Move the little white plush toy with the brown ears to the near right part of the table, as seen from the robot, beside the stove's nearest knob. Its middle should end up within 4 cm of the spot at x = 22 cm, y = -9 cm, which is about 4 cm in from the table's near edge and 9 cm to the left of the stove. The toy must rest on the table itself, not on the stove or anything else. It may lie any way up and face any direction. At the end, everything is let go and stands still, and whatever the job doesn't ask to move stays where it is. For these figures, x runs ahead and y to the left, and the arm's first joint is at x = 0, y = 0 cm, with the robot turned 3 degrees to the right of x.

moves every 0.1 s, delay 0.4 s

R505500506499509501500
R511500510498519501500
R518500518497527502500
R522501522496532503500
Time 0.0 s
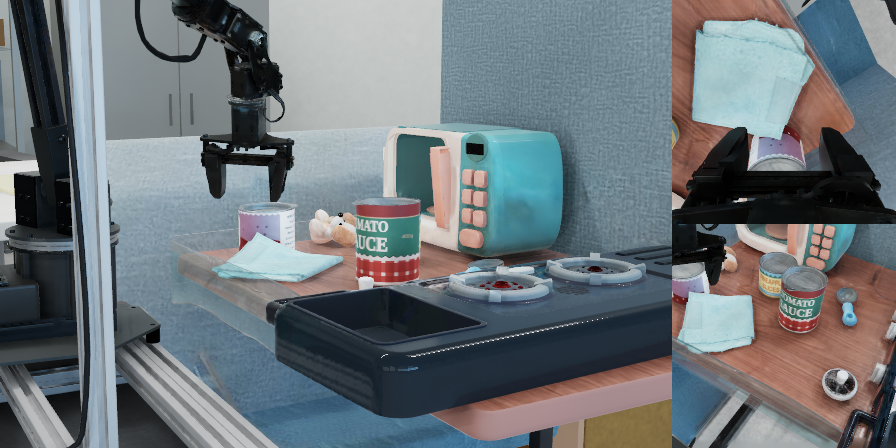C510 R475541522499598517401497513052

R525502527496536503500
R526503529495538504500
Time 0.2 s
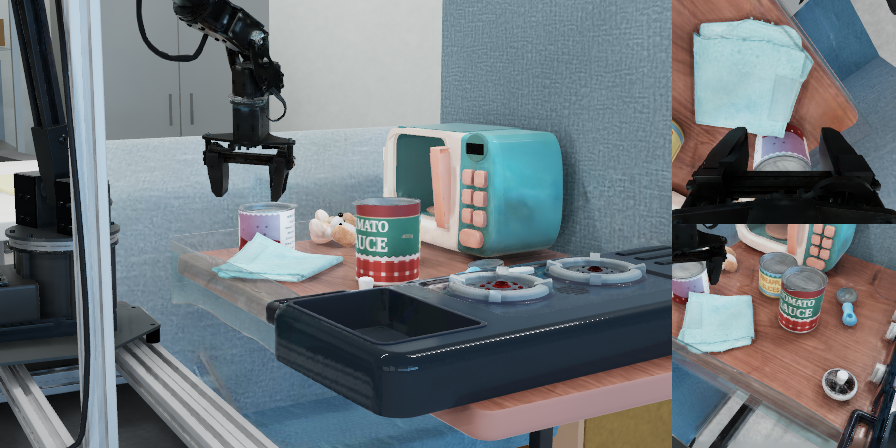C510 R476541523499598518403495524052

R527503529494539504500
R527504530494539504500
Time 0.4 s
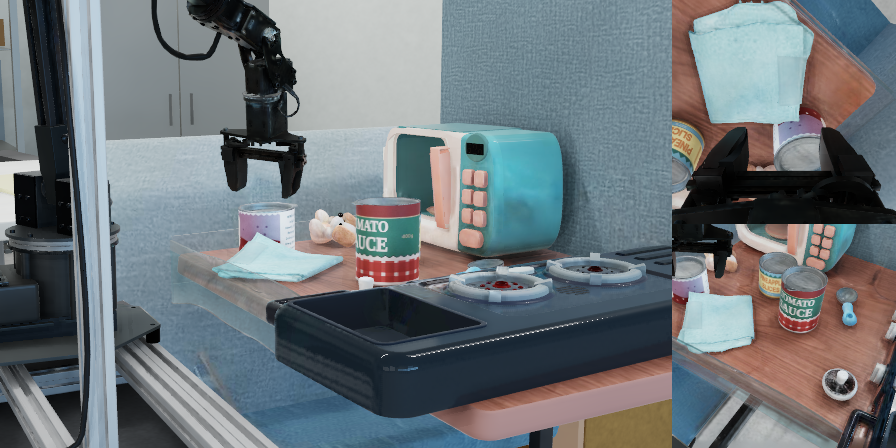C510 R480540528502599517411494546052

R526506528495537503500
R524508526495537503500
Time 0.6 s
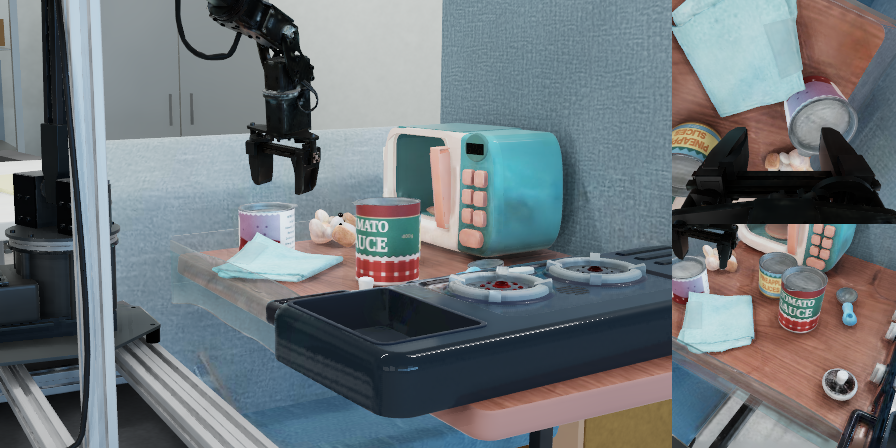C510 R485539534503599514429492570052

R519512520495534503500
R517515517495531503500
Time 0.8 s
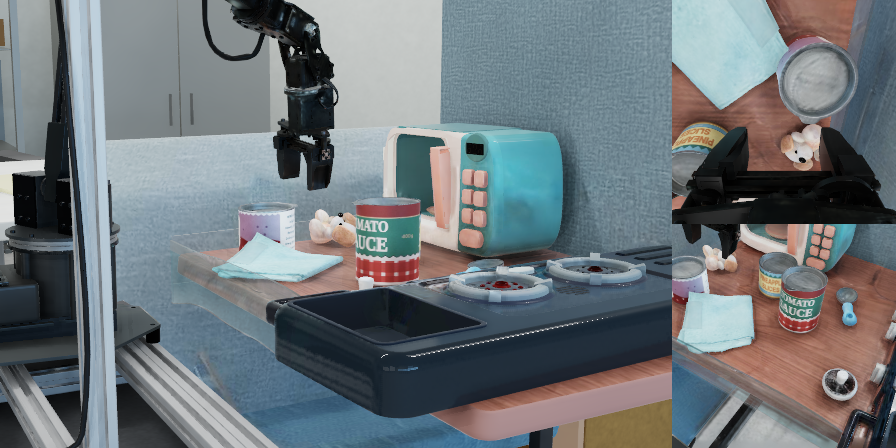C510 R491539541503599510454492588052

R510517509496525503500
R506518503497519502500
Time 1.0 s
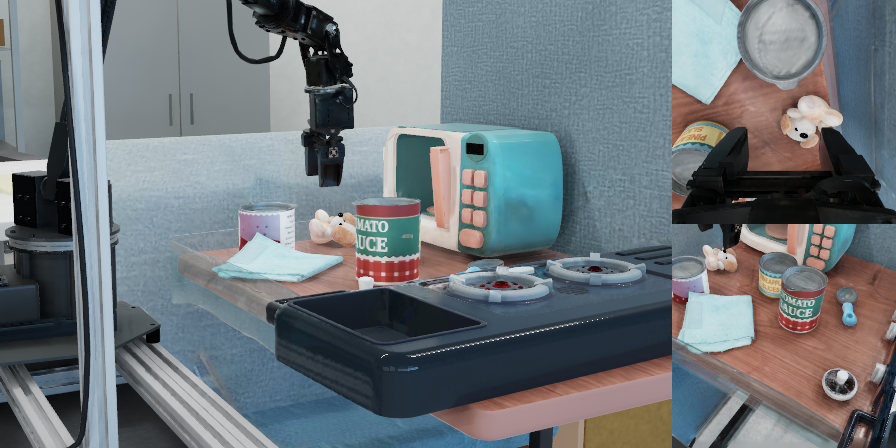C510 R496539547502600507481493598052

R503514500497512501500
R503509500498507500500
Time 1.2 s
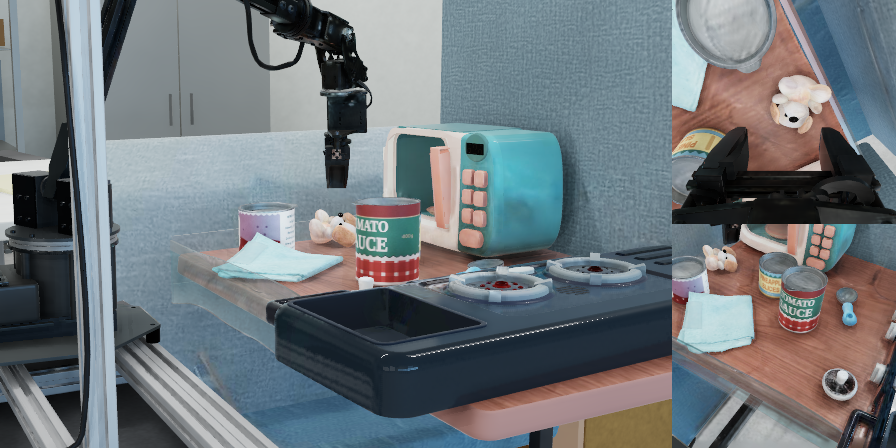C510 R500541552501600505507495600052

R502506499498503500500
R501503498
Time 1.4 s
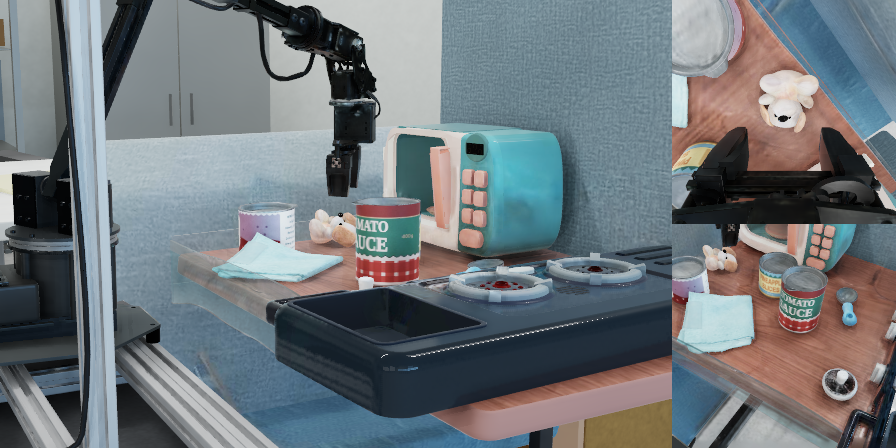C510 R502545554499600502524498597052

R502501498
R502501498
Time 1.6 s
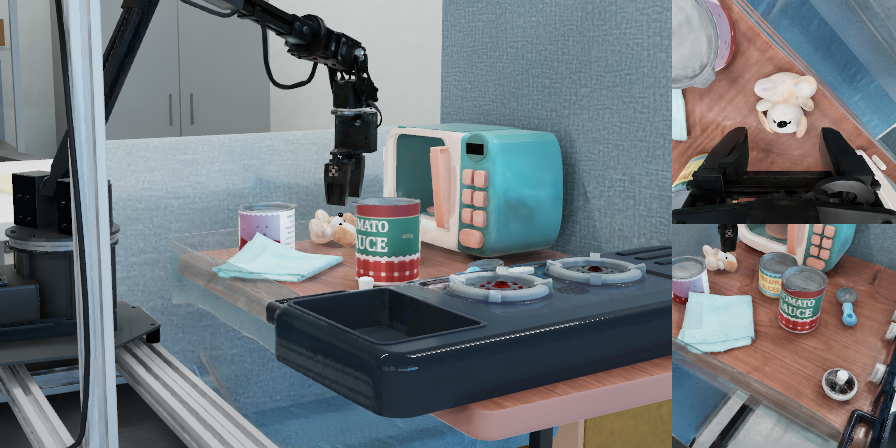C510 R503547554498600501531500595052

R502501498
R502501498
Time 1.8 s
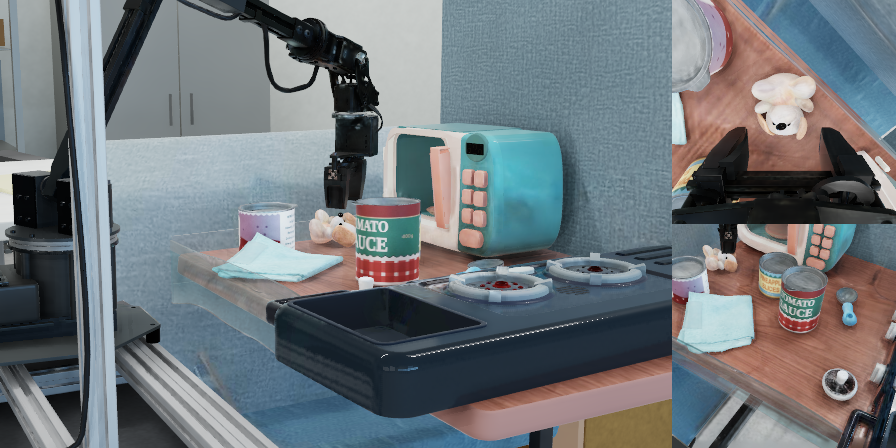C510 R503548554498600501532500595052

R501501498
hold
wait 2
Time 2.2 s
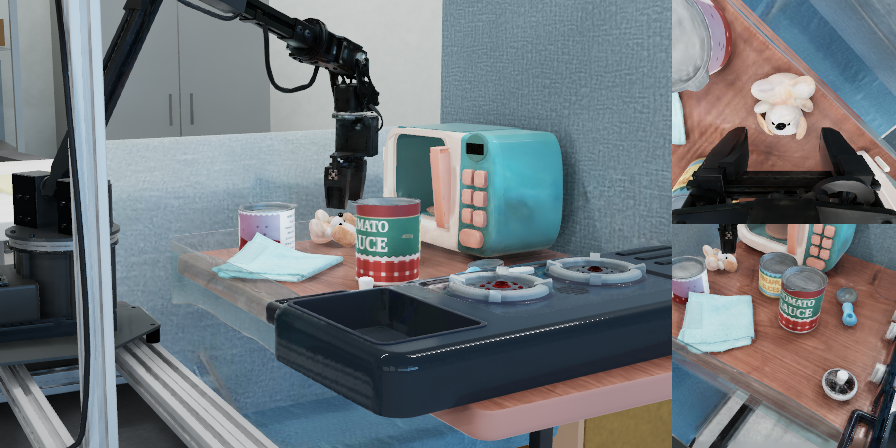C510 R503548554498600500532500595052

R501507500
R503513500
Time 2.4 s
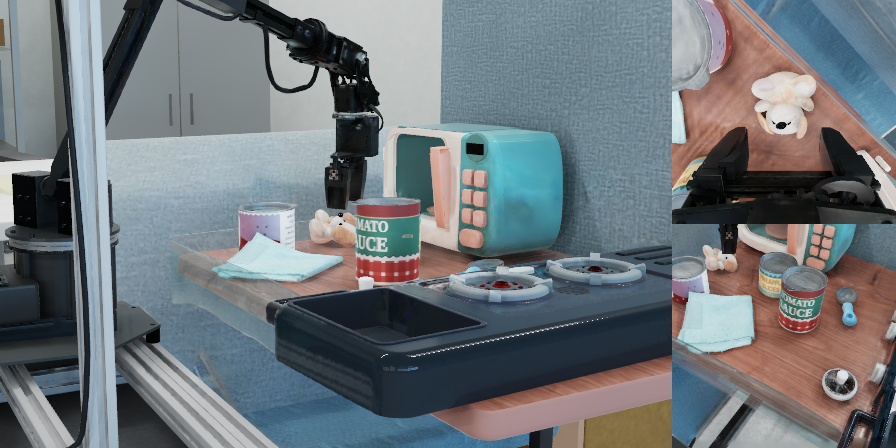C510 R503548554498600500532500595052

R503517500
R501516499
R500511499
R500510499
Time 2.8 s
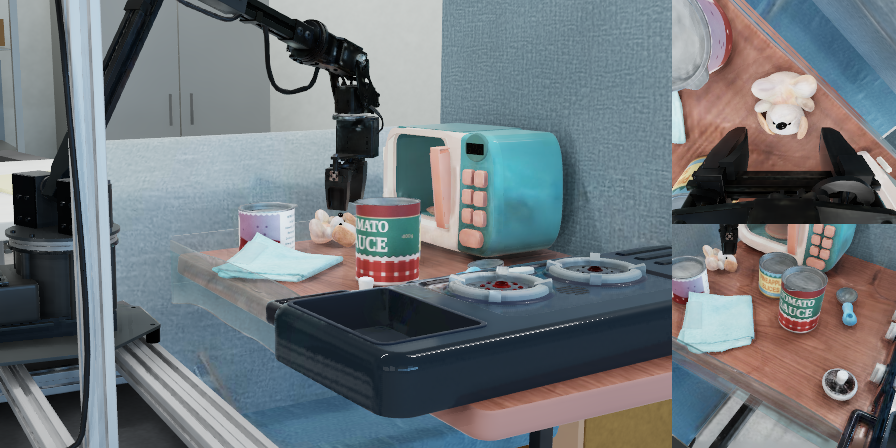C510 R503549554498600500532501595052

R500509499
R499509499
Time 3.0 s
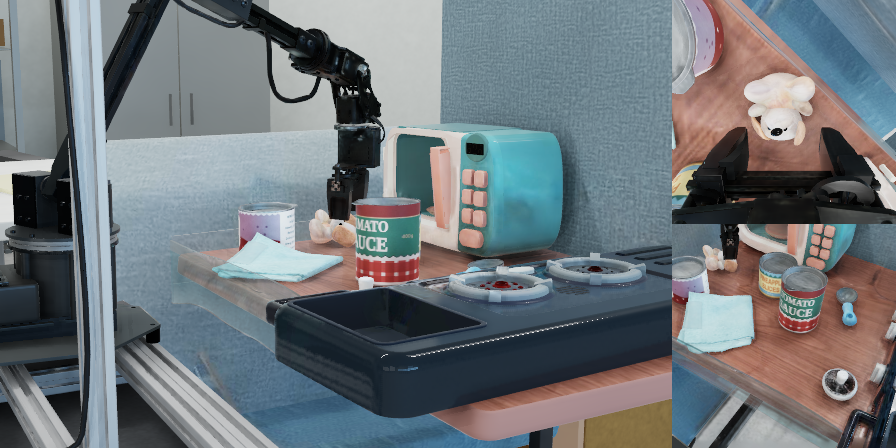C510 R504552555499600500532500595052

R499508499
R500508499
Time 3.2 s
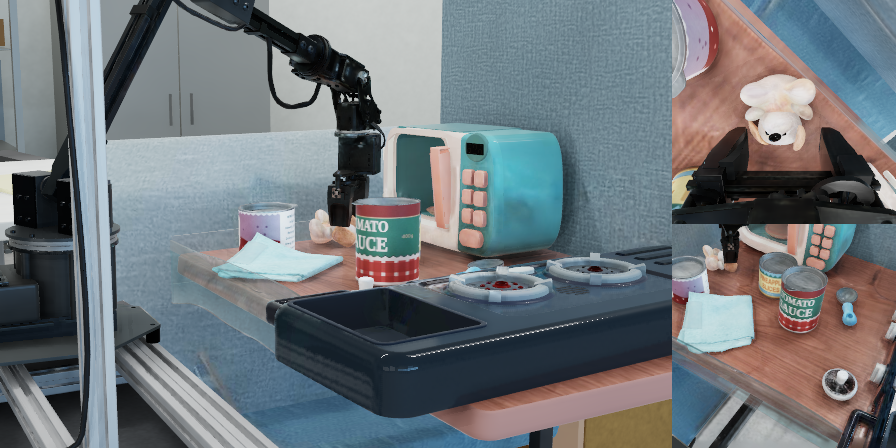C510 R504553555499600501532500595052

R500509499
R500507499
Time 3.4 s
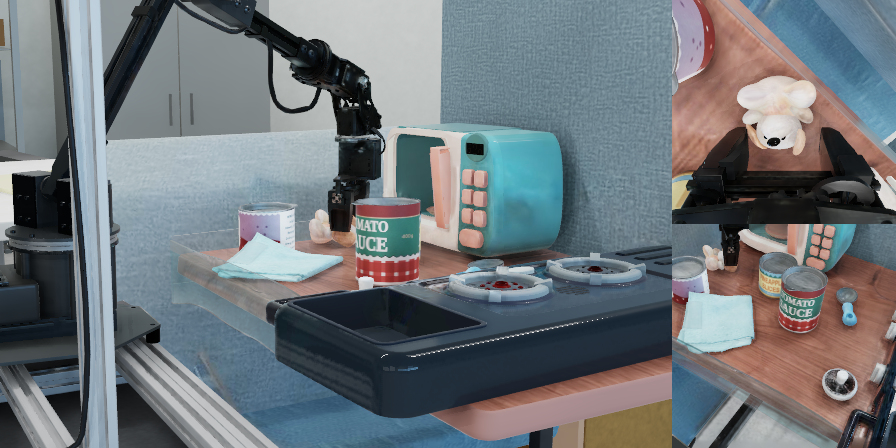C510 R504555555499600501532500595052

R500504499
hold
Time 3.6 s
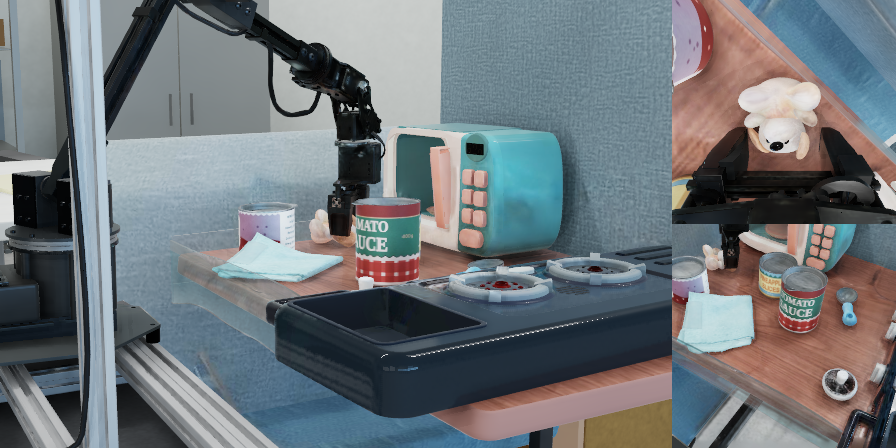C510 R504556555499600501532500595052

hold
hold
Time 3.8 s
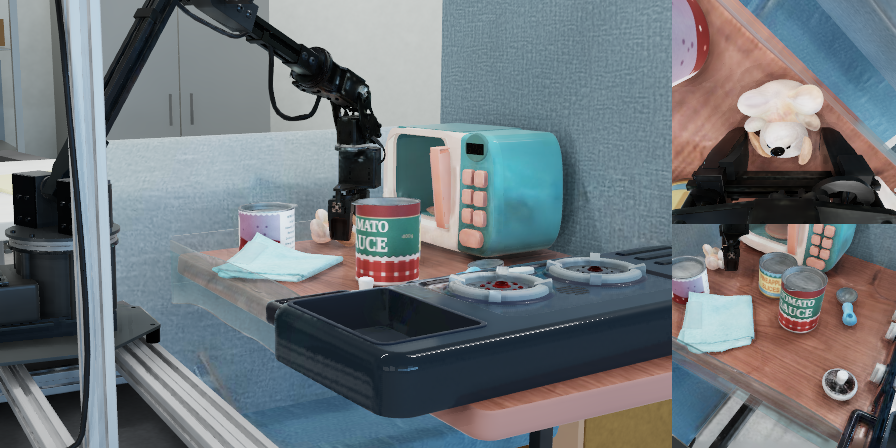C510 R504558555499600500532500595052

hold
hold
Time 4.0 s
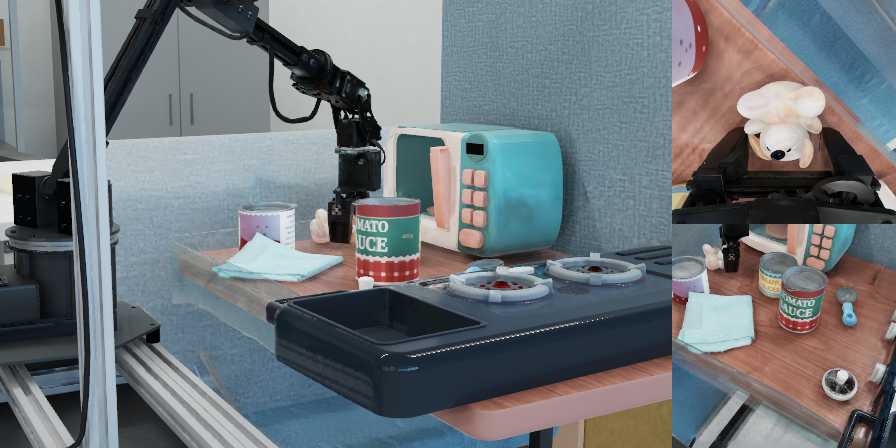C510 R504558555499600500532500595052

R499501500500500500460
R499501500500500500460
R500500500500500500462
R500500500500500500467
R500500500501500500467
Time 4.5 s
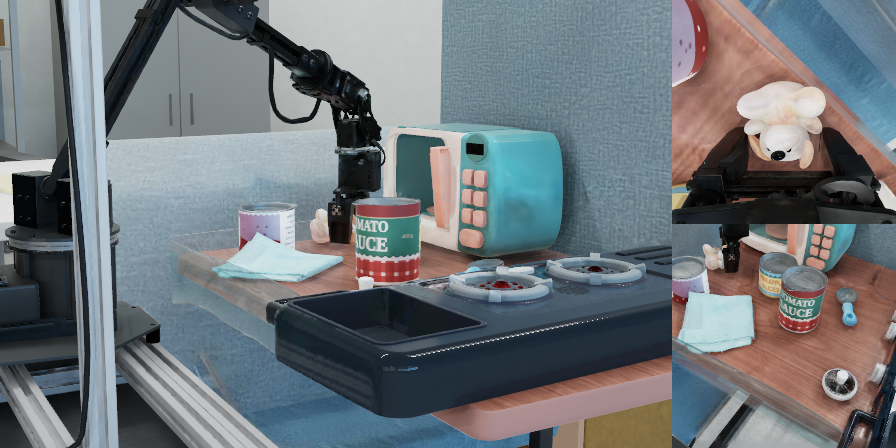C510 R504558555499600500532500595045

R500500499500500500467
hold
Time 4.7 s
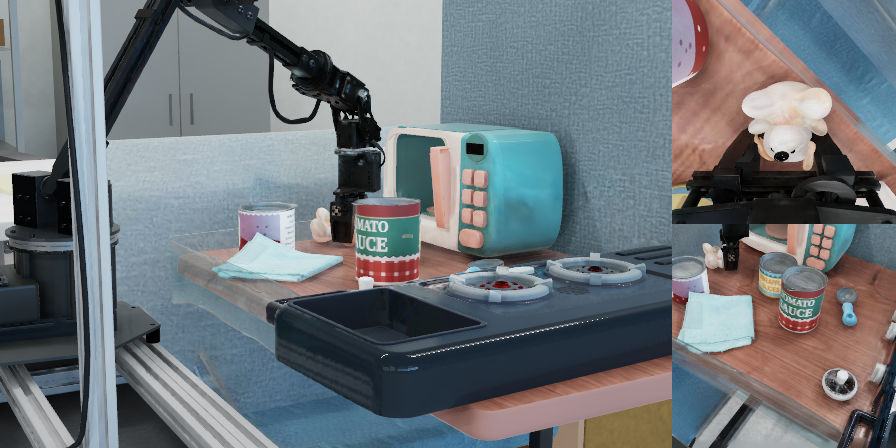C510 R504558555499600500532500595034

hold
hold
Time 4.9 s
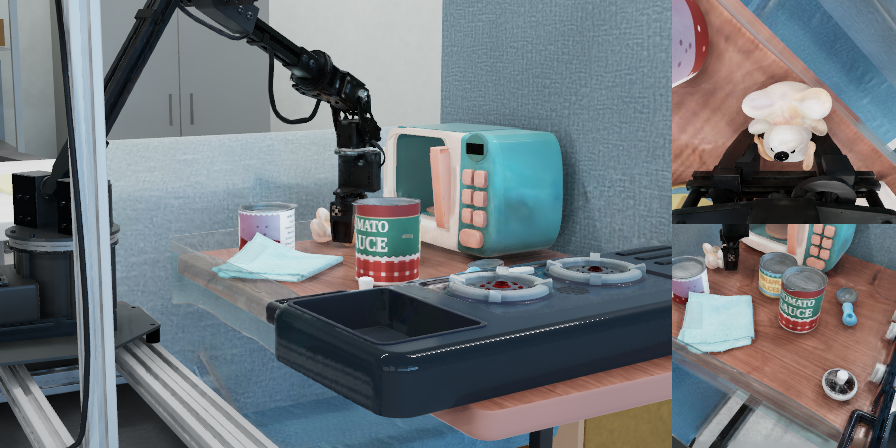C510 R504558555499600500532500595034

hold
hold
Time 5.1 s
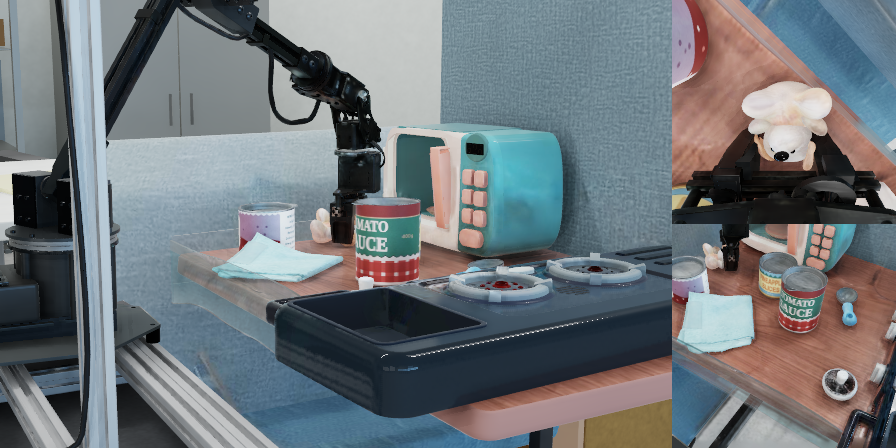C510 R504559555499600500532500595034

R500494500
R499488499
R500478500501499500490
R500469500501497499490
R500459497502491498490
R499454494502486499490
R494459480502480499490
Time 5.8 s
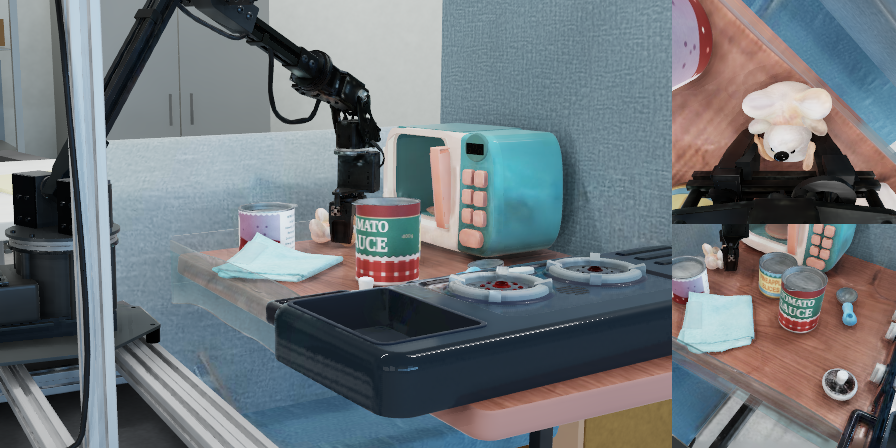C510 R503558554498600499532502595034

R489466467502474498490
R484478455502469499490
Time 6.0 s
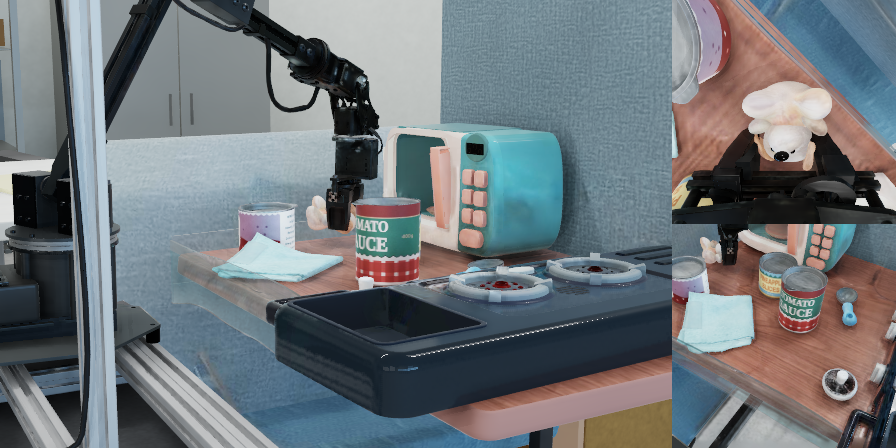C510 R502553553497600498529503596034

R484490449502466499490
R485495446502465499490
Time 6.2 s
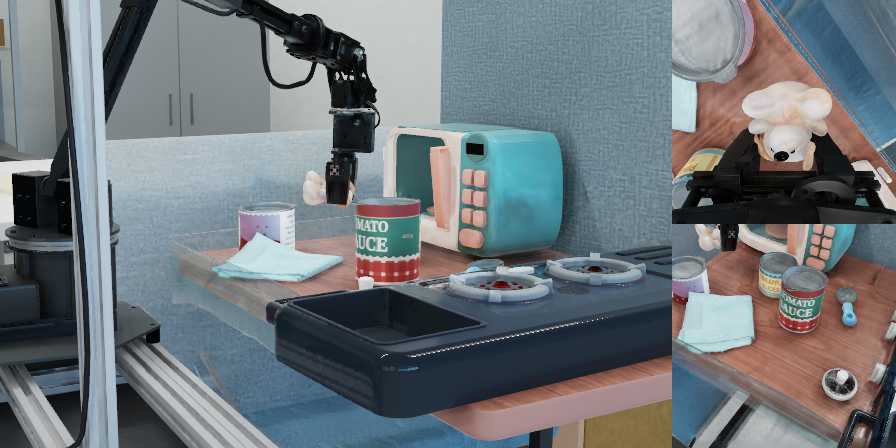C510 R501544552497600498515502599034

R487497446502464499490
R494499448502465498490
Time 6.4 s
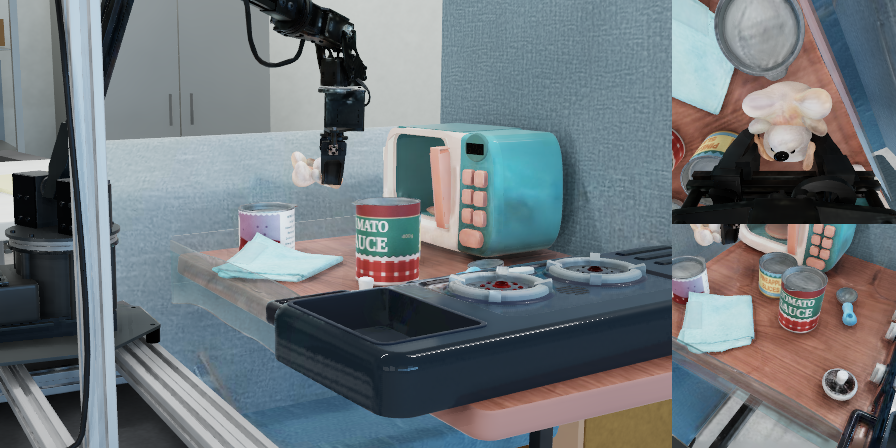C510 R497539544497600498492501600034

R499502447502465498490
R503504449501466499490
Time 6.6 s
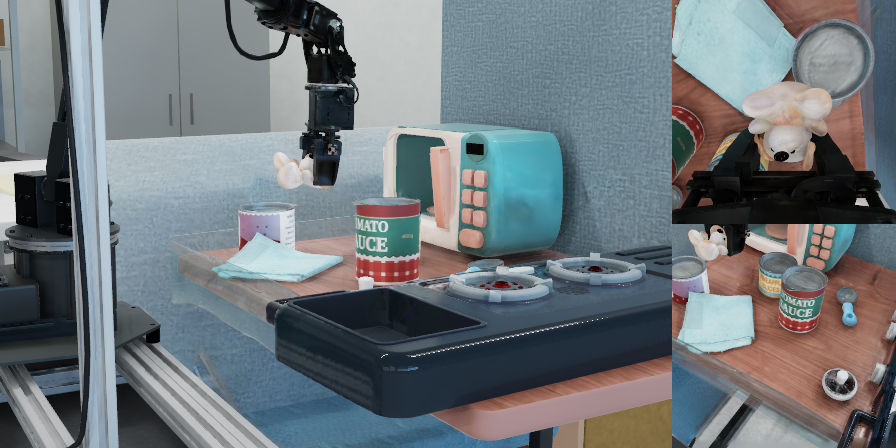C510 R493539533497600498465501593034

R505505450501467499490
R506508457501469498490
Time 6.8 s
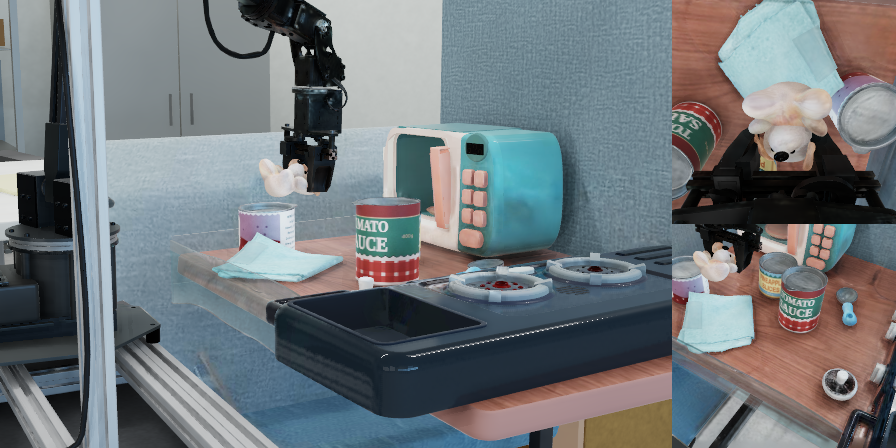C510 R490539522498600499439500579034

R505512462501473498490
R504518473501477499490
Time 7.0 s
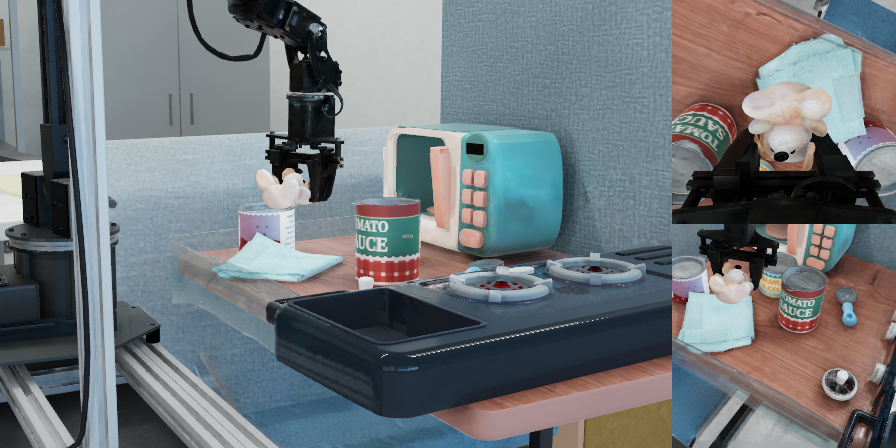C510 R490540512498600499419499558034

R503522481500481499490
R501523490500489500490
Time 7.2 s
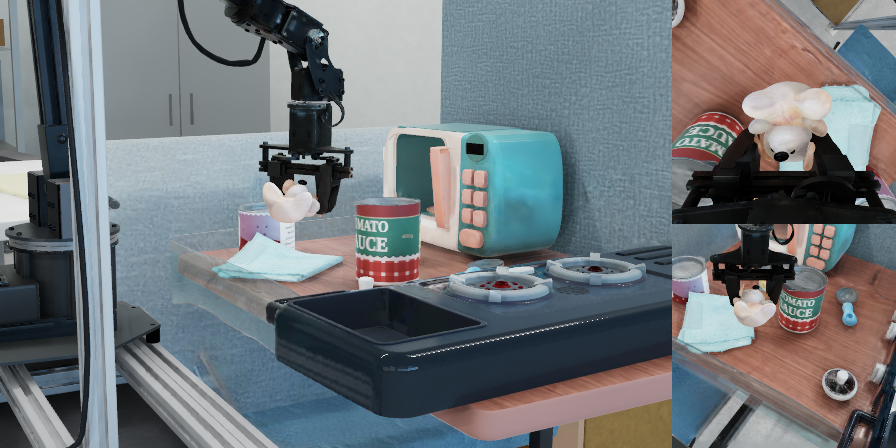C510 R491542502499600499406499534034

R499524494500495502490
R499520496
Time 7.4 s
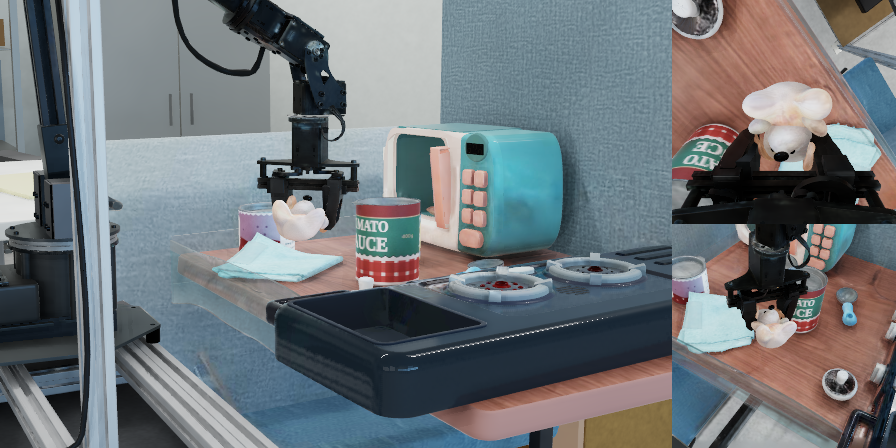C510 R492545495500600500401500513034

R499516497
R500512499
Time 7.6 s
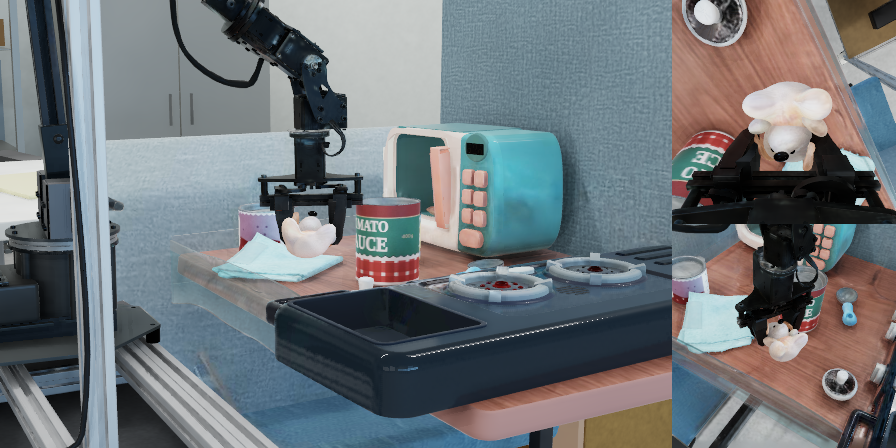C510 R493549492503600501400503501034

R499509499
R500505499
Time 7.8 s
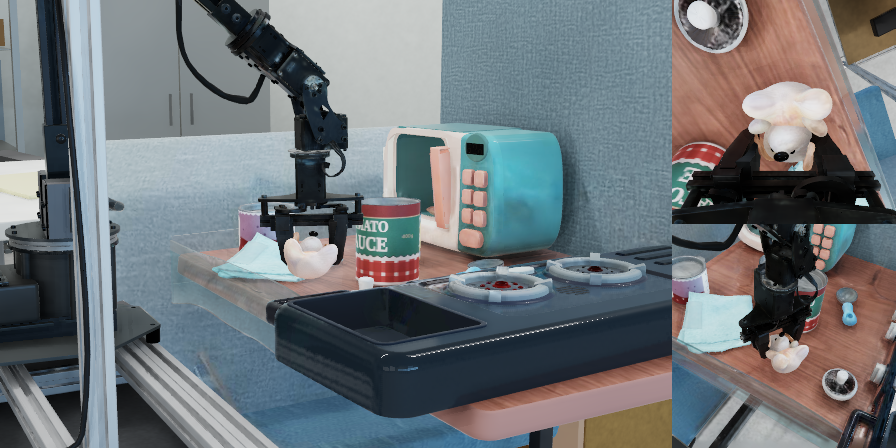C510 R493553491502600501400502497034

R500502499
hold
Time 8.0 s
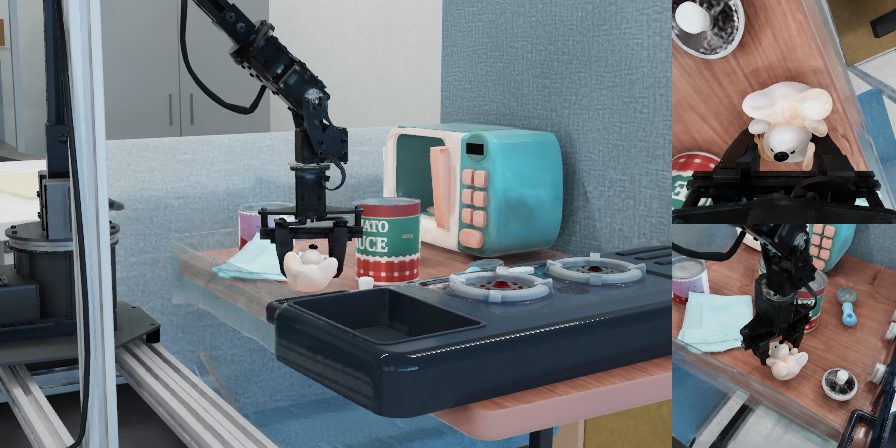C510 R493556491502600500400502497034

hold
hold
